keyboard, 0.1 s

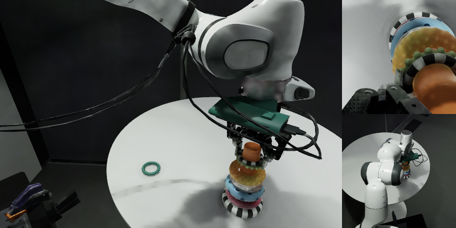R 185 346 396, 0 100 1, -70 0 71, 62. Camera 500, -1 48 88, 100 3 0

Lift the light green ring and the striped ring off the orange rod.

> r14 x20
